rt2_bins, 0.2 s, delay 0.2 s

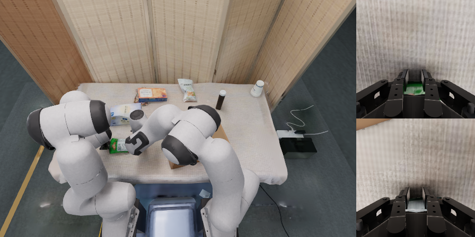R 378 170 24, 0 3 -100, -100 -1 0, 24. L 376 390 20, 0 -3 -100, 100 2 0, 24. Camera -157 -24 1125, 55 -2 -83, 0 -100 2

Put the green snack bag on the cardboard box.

0 128 128 128 128 128 128 184 128 129 130 128 128 128 183
